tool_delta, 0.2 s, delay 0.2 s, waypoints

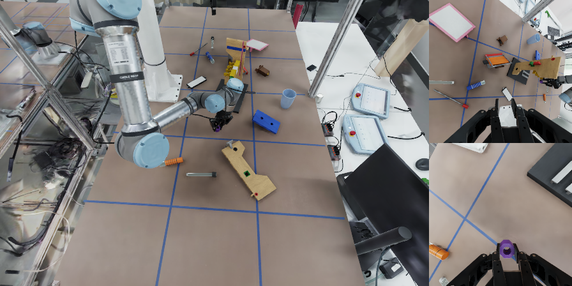R 17 951 772, -25 97 -1, 85 23 47, 35. L -3 663 1467, 6 89 -45, 12 -46 -88, 33. Camera 1008, 0 82 58, 100 0 0

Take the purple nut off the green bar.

R499554494485482420466 L500500500500500501499
